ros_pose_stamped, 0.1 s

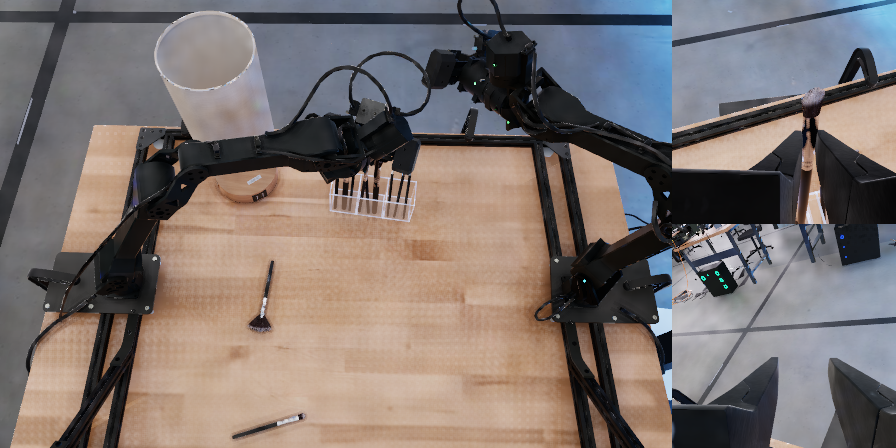R 359 -158 301, 83 46 -32, 33 -86 -38, 25. L 235 -43 220, 70 -35 -63, -38 -92 9, 7. Camera -326 35 1025, 42 0 -91, 2 -100 1
right_pose: {position: {x: 0.3594, y: -0.1584, z: 0.3006}, orientation: {x: -0.813, y: -0.036, z: -0.521, w: 0.258}}
right_gripper: {position: 0.0250}
left_pose: {position: {x: 0.2350, y: -0.0427, z: 0.2198}, orientation: {x: 0.888, y: -0.158, z: 0.414, w: 0.125}}
left_gripper: {position: 0.0070}

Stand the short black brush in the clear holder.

right_pose: {position: {x: 0.3594, y: -0.1586, z: 0.3007}, orientation: {x: -0.813, y: -0.036, z: -0.521, w: 0.257}}
right_gripper: {position: 0.0252}
left_pose: {position: {x: 0.2350, y: -0.0428, z: 0.2091}, orientation: {x: 0.888, y: -0.158, z: 0.414, w: 0.125}}
left_gripper: {position: 0.0000}
